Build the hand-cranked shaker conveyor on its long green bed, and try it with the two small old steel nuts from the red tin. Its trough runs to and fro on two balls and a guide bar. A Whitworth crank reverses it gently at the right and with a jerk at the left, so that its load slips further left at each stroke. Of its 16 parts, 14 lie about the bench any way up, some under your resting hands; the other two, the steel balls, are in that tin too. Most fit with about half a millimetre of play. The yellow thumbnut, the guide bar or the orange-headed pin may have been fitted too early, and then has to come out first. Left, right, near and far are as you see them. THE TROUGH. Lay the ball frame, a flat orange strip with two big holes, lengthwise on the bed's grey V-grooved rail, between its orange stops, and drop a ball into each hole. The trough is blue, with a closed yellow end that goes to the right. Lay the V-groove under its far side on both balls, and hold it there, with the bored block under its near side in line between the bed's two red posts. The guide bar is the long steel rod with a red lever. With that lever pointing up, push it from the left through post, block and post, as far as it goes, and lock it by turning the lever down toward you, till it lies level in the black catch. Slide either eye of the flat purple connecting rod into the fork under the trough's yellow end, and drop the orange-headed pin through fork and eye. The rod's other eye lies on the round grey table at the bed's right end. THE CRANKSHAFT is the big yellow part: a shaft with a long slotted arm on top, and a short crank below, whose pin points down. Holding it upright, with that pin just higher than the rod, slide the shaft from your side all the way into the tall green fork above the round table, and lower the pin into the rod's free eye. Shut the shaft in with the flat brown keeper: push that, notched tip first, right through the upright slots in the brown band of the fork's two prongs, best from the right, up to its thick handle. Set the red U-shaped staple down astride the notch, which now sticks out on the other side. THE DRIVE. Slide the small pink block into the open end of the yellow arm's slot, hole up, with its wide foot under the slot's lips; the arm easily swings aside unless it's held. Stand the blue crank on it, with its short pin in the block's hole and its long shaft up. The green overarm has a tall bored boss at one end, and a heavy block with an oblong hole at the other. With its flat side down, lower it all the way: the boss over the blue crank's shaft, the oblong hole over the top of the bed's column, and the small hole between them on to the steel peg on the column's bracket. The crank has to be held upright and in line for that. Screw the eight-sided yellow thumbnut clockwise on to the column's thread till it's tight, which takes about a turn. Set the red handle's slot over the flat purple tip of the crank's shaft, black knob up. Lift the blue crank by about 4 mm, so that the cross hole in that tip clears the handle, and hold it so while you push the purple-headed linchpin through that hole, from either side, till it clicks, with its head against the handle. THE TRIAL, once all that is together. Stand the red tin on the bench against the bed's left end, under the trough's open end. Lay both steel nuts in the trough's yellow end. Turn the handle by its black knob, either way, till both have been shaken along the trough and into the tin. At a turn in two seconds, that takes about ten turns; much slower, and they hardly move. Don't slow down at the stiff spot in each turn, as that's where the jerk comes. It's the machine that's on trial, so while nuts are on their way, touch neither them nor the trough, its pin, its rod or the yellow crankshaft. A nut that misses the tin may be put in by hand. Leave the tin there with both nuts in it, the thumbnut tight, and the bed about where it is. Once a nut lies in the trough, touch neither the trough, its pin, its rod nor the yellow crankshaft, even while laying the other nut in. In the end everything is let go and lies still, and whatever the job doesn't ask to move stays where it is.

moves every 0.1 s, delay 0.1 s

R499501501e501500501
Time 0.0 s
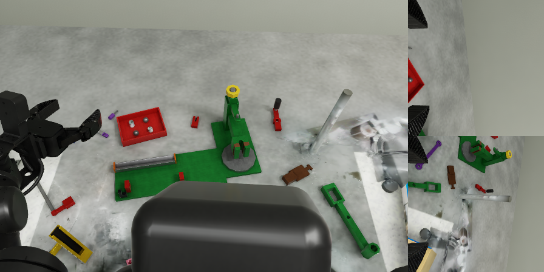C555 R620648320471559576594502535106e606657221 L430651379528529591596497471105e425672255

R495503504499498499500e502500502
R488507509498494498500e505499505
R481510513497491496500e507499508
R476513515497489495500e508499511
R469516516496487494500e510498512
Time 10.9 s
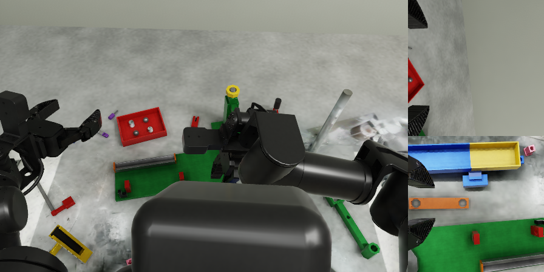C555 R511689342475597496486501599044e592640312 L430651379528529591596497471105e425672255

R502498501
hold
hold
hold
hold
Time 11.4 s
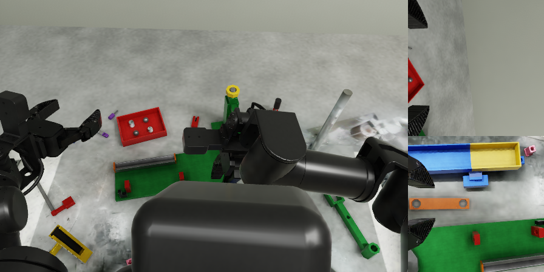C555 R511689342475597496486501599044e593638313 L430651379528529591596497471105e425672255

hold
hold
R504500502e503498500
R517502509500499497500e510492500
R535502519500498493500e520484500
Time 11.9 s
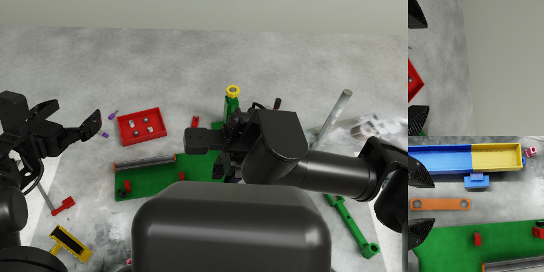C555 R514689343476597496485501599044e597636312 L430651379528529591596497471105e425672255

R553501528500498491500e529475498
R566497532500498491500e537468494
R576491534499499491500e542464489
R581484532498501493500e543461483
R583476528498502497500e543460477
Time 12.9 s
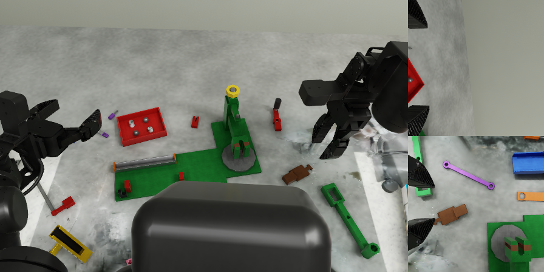C555 R578672361483598491483506598044e629607294 L430651379528529591596497471105e425672255

R532474504504503506500e514488476
R519484502503502504500e508493486
R508493502e503497494
R502499501
hold
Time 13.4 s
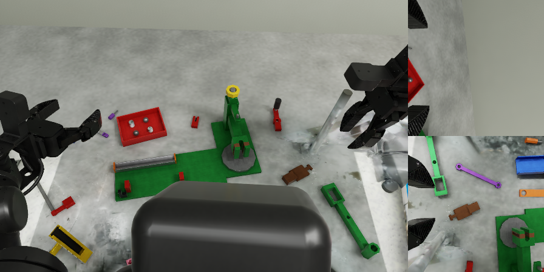C555 R589663362475597497487500599044e634602284 L430651379528529591596497471105e423672255

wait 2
L511507495496503505500
L522513490493505510500
L530516486491508513500
L532518485490509513500
L521511491494506508500
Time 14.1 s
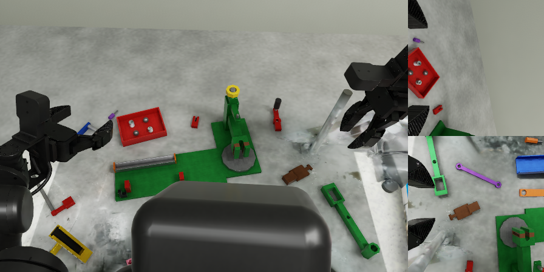C555 R589663362475597497487500599044e634602284 L440658374530545584592508463105e417669257

L522509491495506508460
L526514488492508511460
L522509491495507508460e482488513
L521509492495507508460
L524514488492508510473
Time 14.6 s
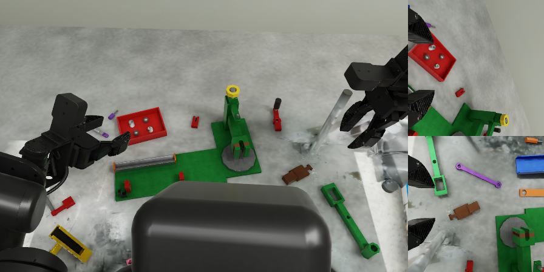C555 R589663362475597497487500599044e634602284 L449663370532556576587515453065e409663262

L522508491494507507483
L516510492494507508493e468466523
L520513491492509510500
L516510493494507507500
L517510493494507507500e488475526
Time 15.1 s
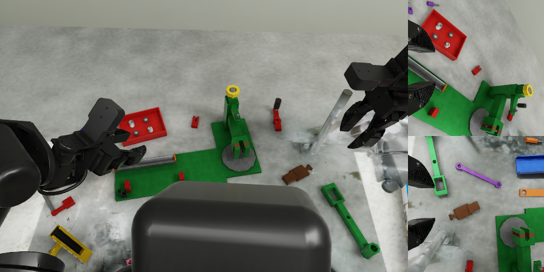C555 R589663362475597497487500599044e634602284 L461669363533569564576521438044e397650274

L524515488492510509500e489469534
L517511493494508507500
L518510493494508506500
L524514489492510508500e503478534
L519511492494508506500e501478526
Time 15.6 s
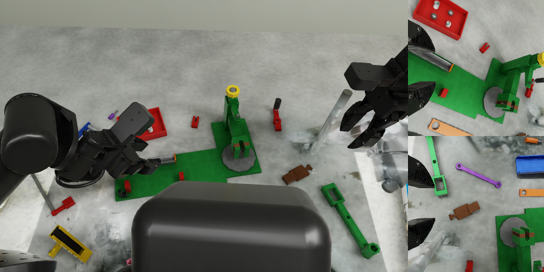C555 R589663362475597497487500599044e634602284 L471676358532580550563521425044e396640288

L518511493495509506500
L524514489492511507500
L521511491494509505500e509483525
L518511493495509505500
L523514489493511506500
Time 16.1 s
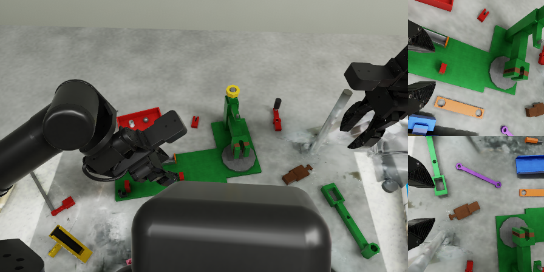C555 R589663362475597497487500599044e634602284 L482682352531588536548518414044e401632302

L521511491494509504500e514485524
L519511492494509504500
L523514490493511505500
L522512490494510504500e519487521
L517512493495508503500e515487517
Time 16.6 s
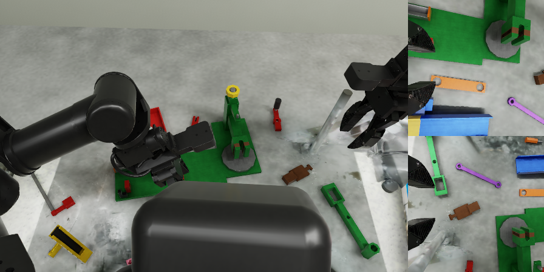C555 R589663362475597497487500599044e634602284 L493689346529594519530510405044e410627313

L515513494495507503500
L516513493495507503500
L512510495496506502500
L507506497498504501500e504484508
L505506499e501481507
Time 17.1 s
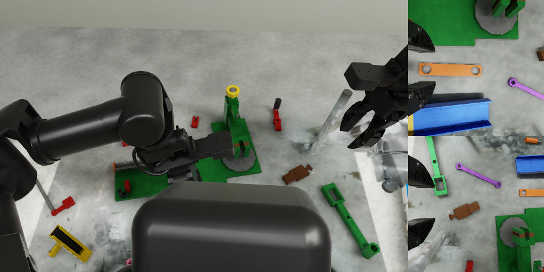C555 R589663362475597497487500599044e634602284 L501694342527596507518503402044e417624319

L501508502500501502500
L501509501499502502500
L504507499
L503506499499501500500e502485505
L504507499498501500500e502482505
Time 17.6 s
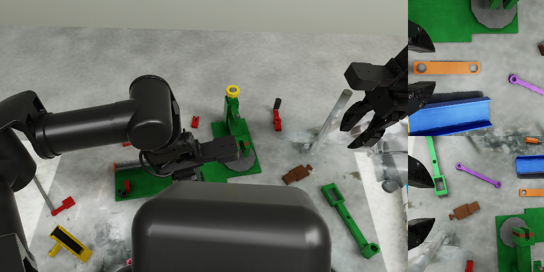C555 R589663362475597497487500599044e634602284 L503698342526596506515502401044e418620321

L499506502499502501500
L500503502
L500501500
hold
hold
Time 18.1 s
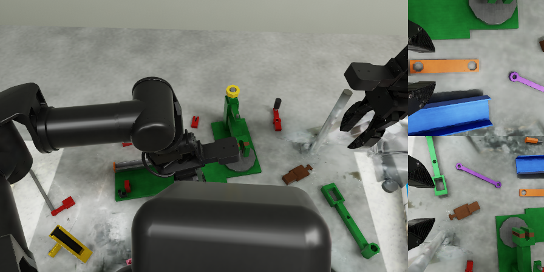C555 R589663362475597497487500599044e634602284 L503700342526597504514500401044e420617323

L507509501
L512518502
L512524501
L510526500500499501500
L508522499e511504504
L506518498e508501503
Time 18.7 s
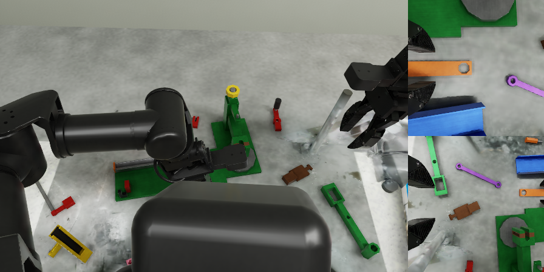C555 R589663362475597497487500599044e634602284 L509709343526597505514501401044e424620324

L500508502500500501469
L500502501500500500469
L500500501500500500477
L500501501500500500489
L499501501500500500489
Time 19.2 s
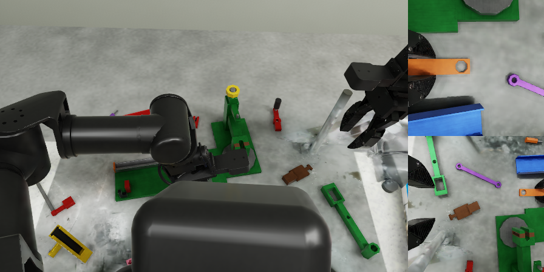C555 R589663362475597497487500599044e634602284 L510712343526597504514501401024e425620324

L499500501500500500489
L499491500
L499481500
L501465502
L502456503
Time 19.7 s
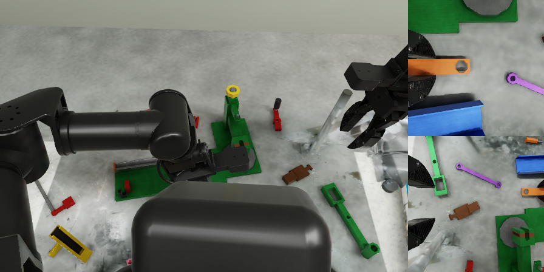C555 R589663362475597497487500599044e634602284 L509705342525597503514499401025e425616325

L502450504
L501449503
L501451504e499461503
L502455504e500457502
L499474504
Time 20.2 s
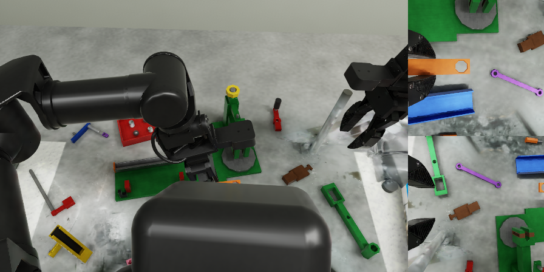C555 R589663362475597497487500599044e634602284 L510684342526597503514499401025e425605326

L499491503
hold
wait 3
L498502503500499500490e499498499
L493507512500497500490e495496498
L484514526500494499490e490493495
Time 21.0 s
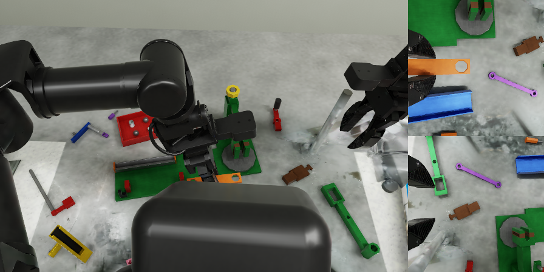C555 R589663362475597497487500599044e634602284 L509681345526597504515500401025e423598325

L473520538501492499490e484490492
L460523544501492499490e481487489
L450523545501495499490e478487487
L440522542502497500490e477487485
L435520533501499502490e478488484
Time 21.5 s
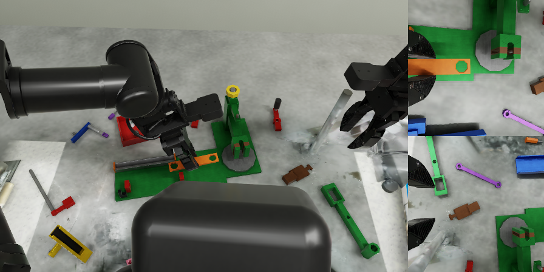C555 R589663362475597497487500599044e634602284 L493690364529595508524501403025e415593321

L433517522500502503490e480490484
L439513513499503503490e482492485
L450510505498502502490e486494488
L469506502498502502490e492496493
L486503501e497499497
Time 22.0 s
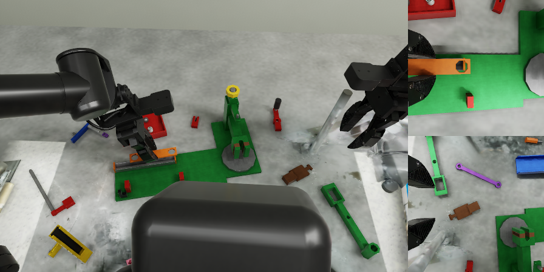C555 R589663362475597497487500599044e634602284 L464697372525597505519500402025e406589315

L498500501
hold
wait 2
L500509501
L500519501
L500522498
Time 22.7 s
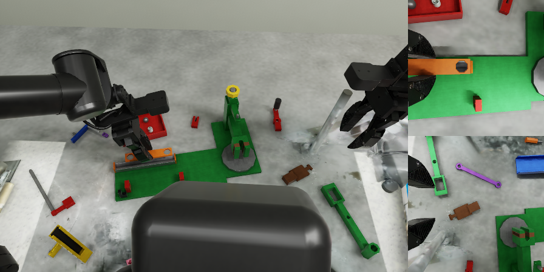C555 R589663362475597497487500599044e634602284 L463699373525597506519501402025e406590315

L500520497
L500511499500500500521
L500505499500500500521
L501501500500500500518
L500501499500500500507
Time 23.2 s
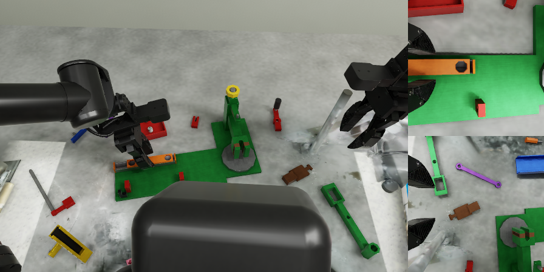C555 R589663362475597497487500599044e634602284 L463705373525597505519501402040e407593316

hold
hold
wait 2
L498494499
L496487499
L495476500
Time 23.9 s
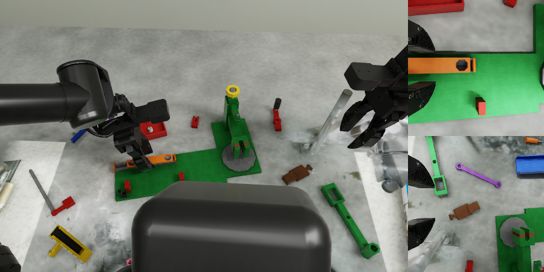C555 R589663362475597497487500599044e634602284 L463704372525597505519500402044e406593315

L495470501
L497467502
L498467502
L500479502
L501491502
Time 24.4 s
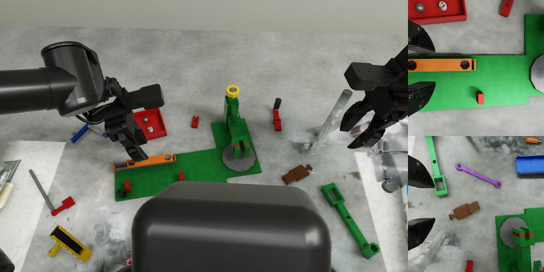C555 R589663362475597497487500599044e634602284 L461691372525597505519500402044e404586312

hold
hold
L500498501
L500498501
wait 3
L501499504e501501501
L505497515503503498500e503503503
L509494529506506497500e505505506
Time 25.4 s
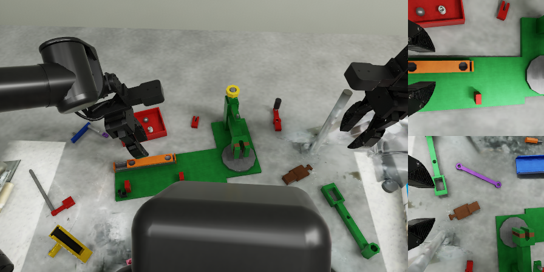C555 R589663362475597497487500599044e634602284 L462689374526596506518501402044e404586312

L513491539508509497500e508508509
L515488545510512497500e511511512
L514488547510515497500e512514513
L511490545509518499500e514517514
L506495540509520502500e516520515
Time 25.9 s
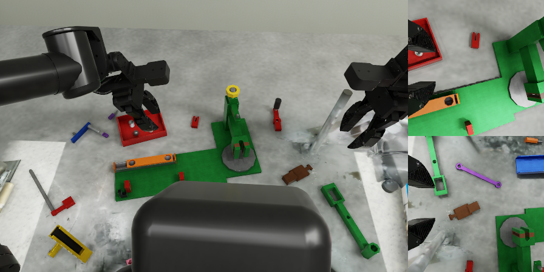C555 R589663362475597497487500599044e634602284 L469683394533593514496517401044e408591316

L499500532507520505500e516521514
L490507523505520508500e516523513
L483514516503519511500e517524512
L476521508500518513500e517524510
L471525501497516514500e517524509
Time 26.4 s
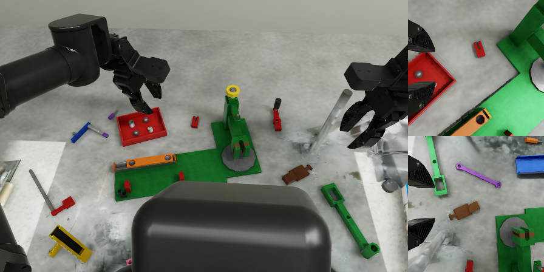C555 R589663362475597497487500599044e634602284 L464684407525596513457523412044e416601322

L466526495495513514500e515522507
L467525491495511513500e512519505
L470522489495509511500e510516503
L477518490495506509500e508513502
L486512493497503505500e506509502
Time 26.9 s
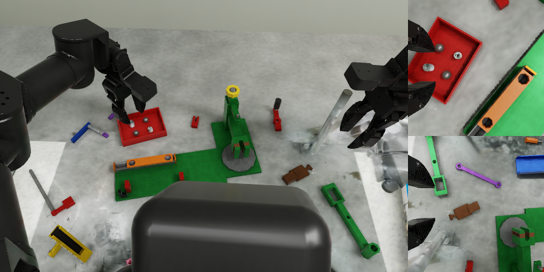C555 R589663362475597497487500599044e634602284 L448695404503600503436504423044e422610325

L496506497e503504501
L499502499
hold
L500502499
L500502499
L500502499
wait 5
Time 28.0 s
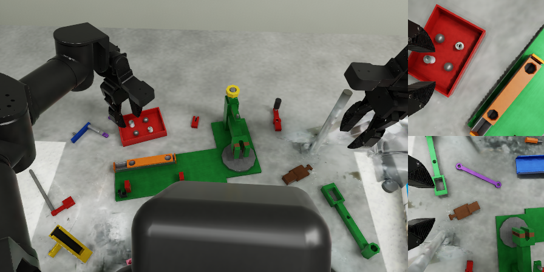C555 R589663362475597497487500599044e634602284 L446697403501600501435501424044e423612325

L503510497500500500492
L506520495500500500492
L506527493499501501493
L504527494
L502521497
L499517498
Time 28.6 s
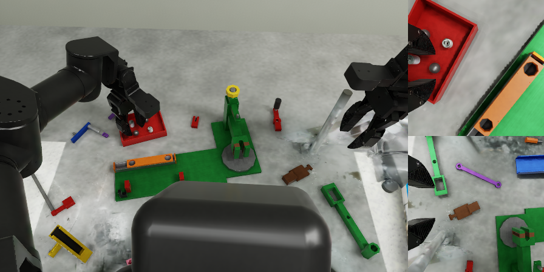C555 R589663362475597497487500599044e634602284 L448707401500600501434501425037e425615325

L500508500500500500472
L500503499500500500472
L499500500500499500479
L499500500500500500492
L499499500500500500492
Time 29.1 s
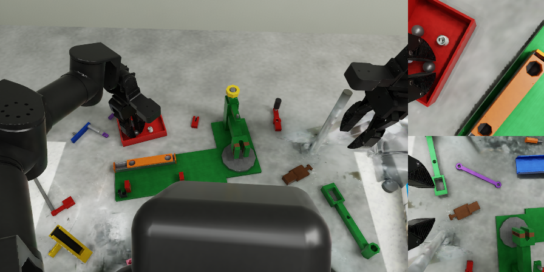C555 R589663362475597497487500599044e634602284 L448711401500600501434501425017e426617325

L499499500500500500492
L499491500
L499483500
L501471503
L502465503
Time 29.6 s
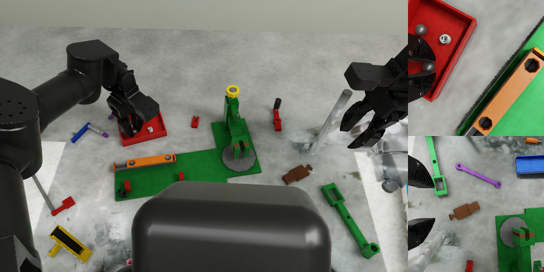C555 R589663362475597497487500599044e634602284 L447707400500600500434500425017e424616325

L502476503
L501490502
L501498500
hold
hold
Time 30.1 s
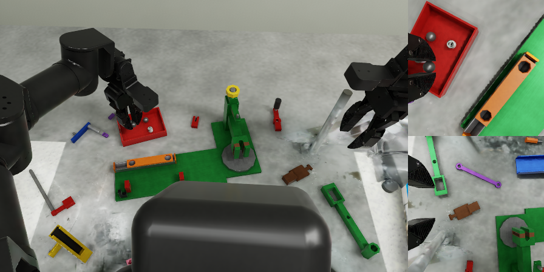C555 R589663362475597497487500599044e634602284 L448699401500600500434500425017e422612324

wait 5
L504499501500499499490e500499500
L516497503501498497490e501496501
L532494504503498495490e502492502
L546492502503497494490e503488503
L551492498503496494490e505484504
L552494492502495494490e506482504
